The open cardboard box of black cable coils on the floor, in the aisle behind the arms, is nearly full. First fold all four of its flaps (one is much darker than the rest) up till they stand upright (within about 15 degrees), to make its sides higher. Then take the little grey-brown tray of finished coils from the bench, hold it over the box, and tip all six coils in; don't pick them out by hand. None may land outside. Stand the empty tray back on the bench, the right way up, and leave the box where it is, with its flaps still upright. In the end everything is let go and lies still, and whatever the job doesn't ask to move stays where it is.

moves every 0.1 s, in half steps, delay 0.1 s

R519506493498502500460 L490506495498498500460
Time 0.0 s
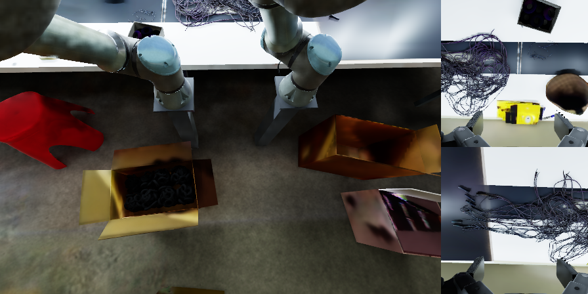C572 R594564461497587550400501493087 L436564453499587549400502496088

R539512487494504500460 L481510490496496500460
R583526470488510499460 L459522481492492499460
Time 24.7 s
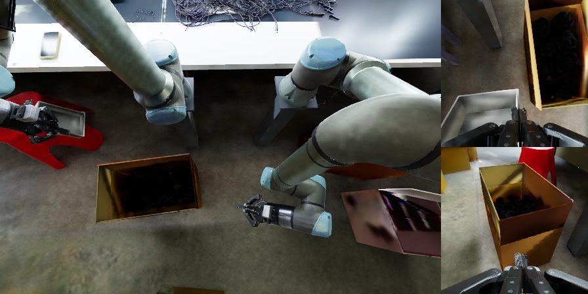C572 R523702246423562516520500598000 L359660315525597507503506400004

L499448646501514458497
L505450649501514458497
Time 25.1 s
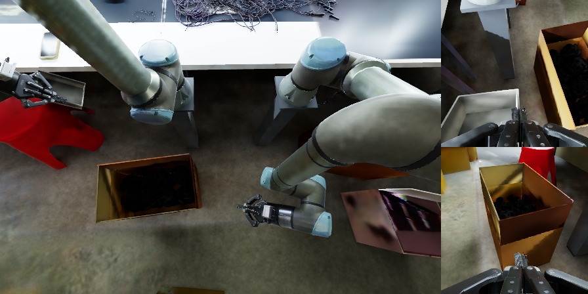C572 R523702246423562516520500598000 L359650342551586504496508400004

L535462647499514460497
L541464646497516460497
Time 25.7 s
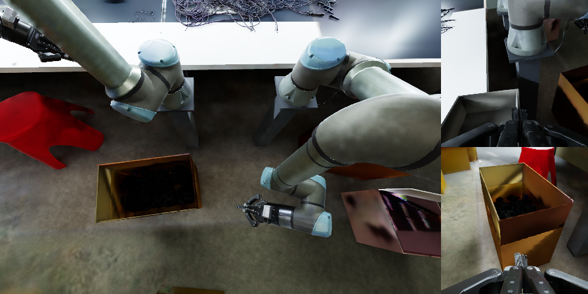C572 R523702246423562516520500598000 L371641382579561494486510402004

L595496624494512471497
L601502616496510474497
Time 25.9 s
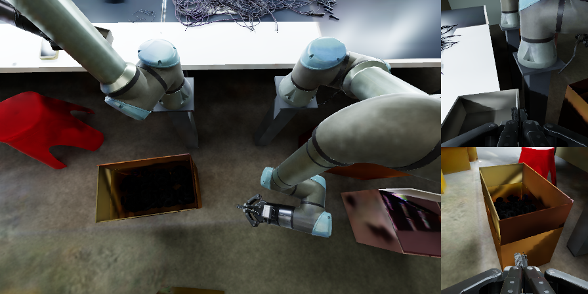C572 R523702246423562516520500598000 L379640394584553490482510402004

L614516603496510480497
L621524596497508486497
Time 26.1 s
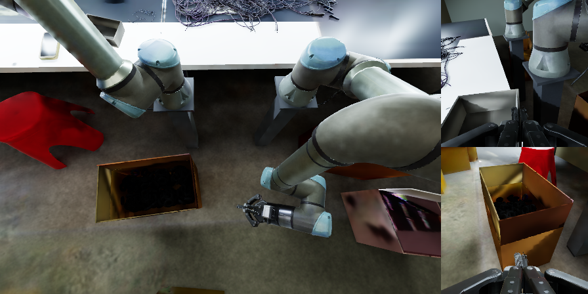C572 R523702246423562516520500598000 L388640405588546486480510403004

L624540580498506496497
L623548568500506500497
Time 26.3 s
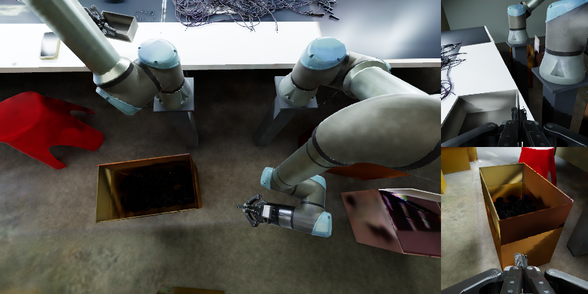C572 R523702246423562516520500598000 L400643413589542484478510403004

L599554546
L576554532
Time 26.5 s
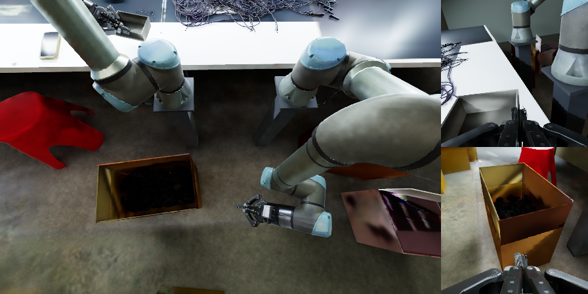C572 R523702246423562516520500598000 L411648419589542482476510403004

L541550515
L523546508
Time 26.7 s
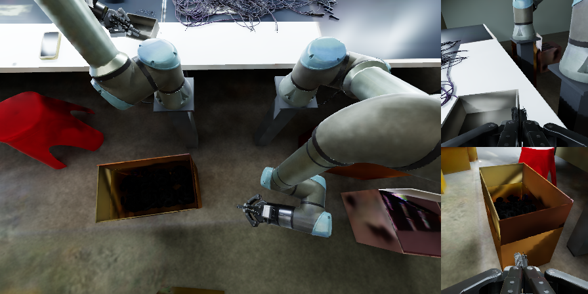C572 R523702246423562516520500598000 L417653422589542482476510404004

L506538500
L504534500
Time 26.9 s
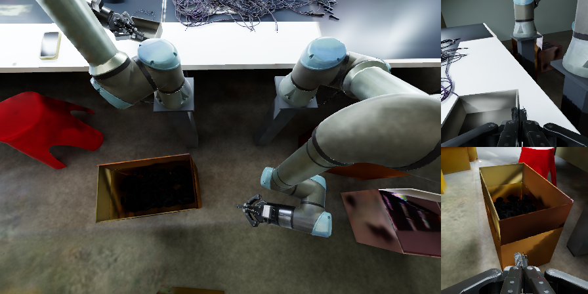C572 R523702246423562516520500598000 L418657422589542482476510404004

L502524500
L502516500
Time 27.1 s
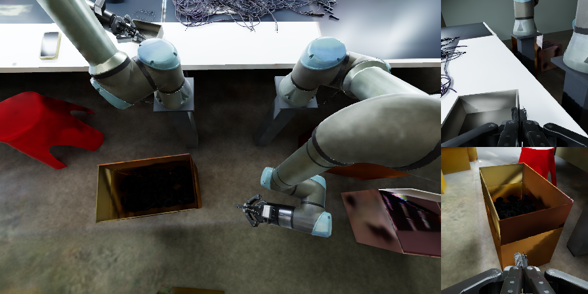C572 R523702246423562516520500598000 L418660422589542482476510404004

L502506498
hold
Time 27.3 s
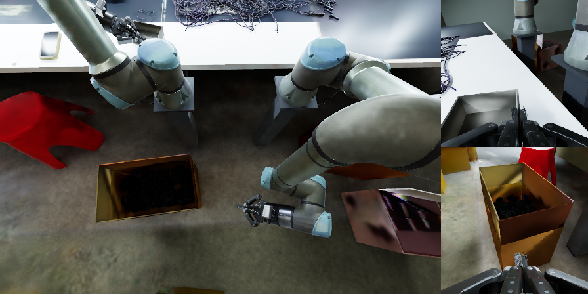C572 R523702246423562516520500598000 L418661422589542482476510404004

hold
hold
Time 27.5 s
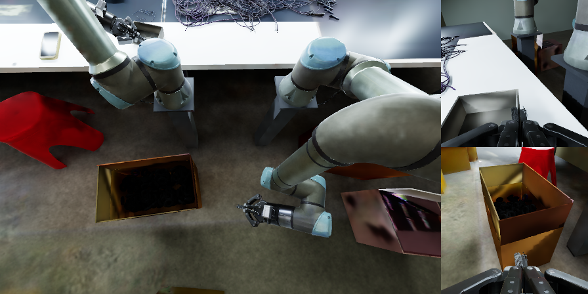C572 R523702246423562516520500598000 L419661422589542482476510404004

hold
L500502500500500500521
L500502500500500500521
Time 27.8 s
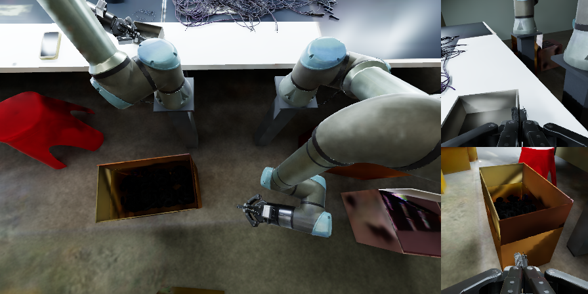C572 R523702246423562516520500598000 L419661422589542482476510404004

L500504500500500500521
L500504500498500500507
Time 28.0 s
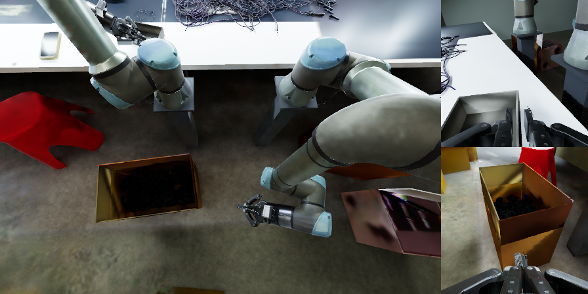C572 R523702246423562516520500598000 L419661422589542482476510404021

L494486502
L488466505500500502500
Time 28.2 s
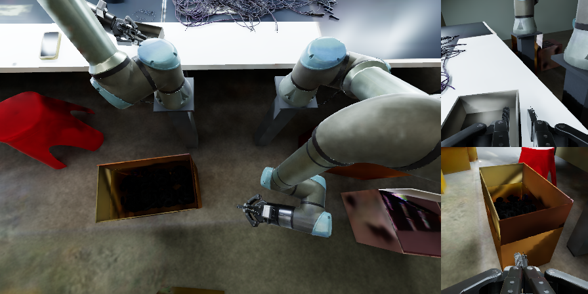C572 R523702246423562516520500598000 L419661422589542482476509403024

L469444510503500518500
L455436511501498534500
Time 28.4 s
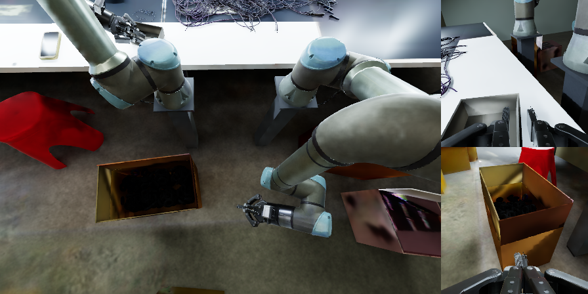C572 R523702246423562516520500598000 L417658422588543482475509403024

L443434514500498550500
L441438515502498554500
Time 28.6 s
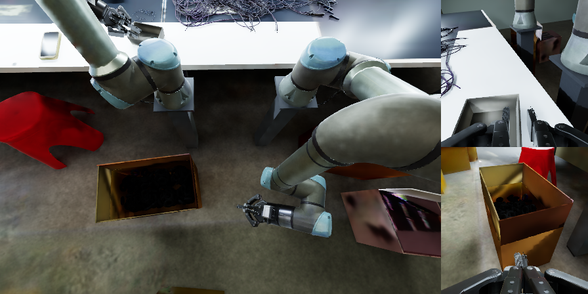C572 R523702246423562516520500598000 L413652423582554482475506403024

L453454512503498544500
L465466507502498532500
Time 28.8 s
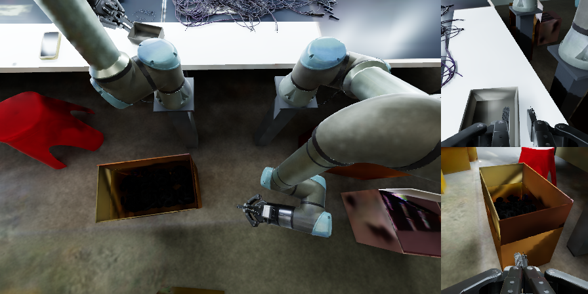C572 R523702246423562516520500598000 L408646425572567483475502403024

L484486503499498516500
L494492502499500508500
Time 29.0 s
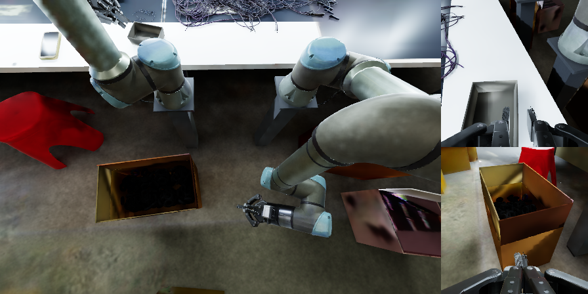C572 R523702246423562516520500598000 L405644425566573484476500403024

hold
hold
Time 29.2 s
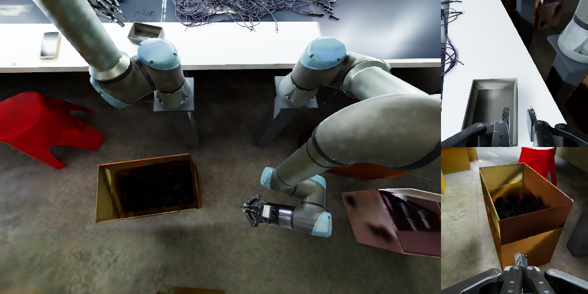C572 R523702246423562516520500598000 L405643425565574483476499403024

hold
hold
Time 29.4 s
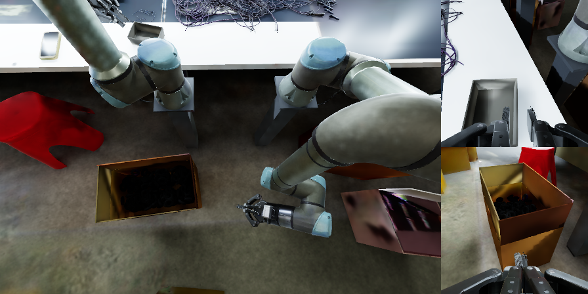C572 R523702246423562516520500598000 L405643425565574483476500403024

hold
hold
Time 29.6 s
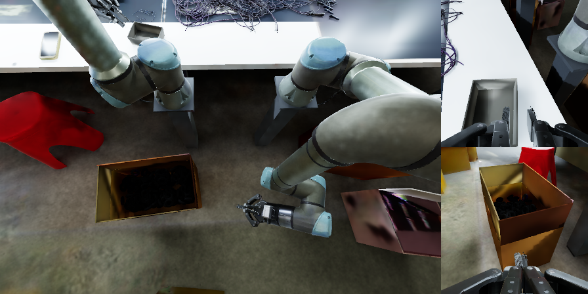C572 R523702246423562516520500598000 L405643425565574483476500403024

hold
hold
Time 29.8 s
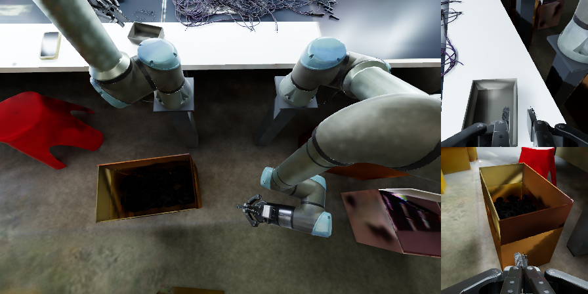C572 R523702246423562516520500598000 L405643425565574483476500403024

hold
hold
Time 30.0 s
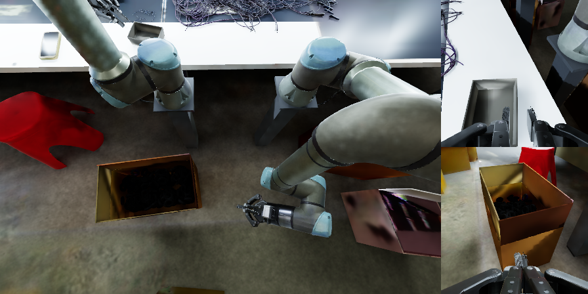C572 R523702246423562516520500598000 L405643425565574483476500403024

hold
hold
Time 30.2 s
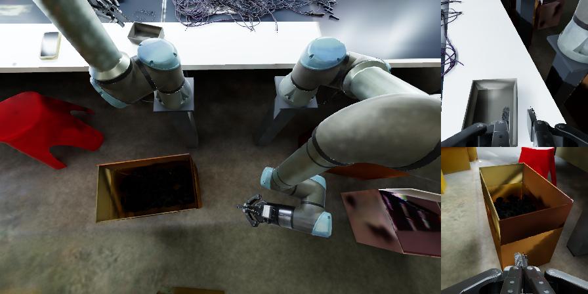C572 R523702246423562516520500598000 L405643425565574483476500403024

hold
hold
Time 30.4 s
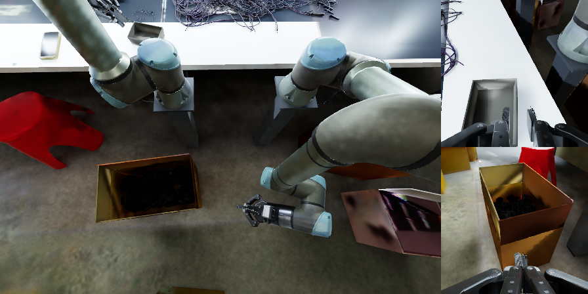C572 R523702246423562516520500598000 L405643425565574483476500403024

done
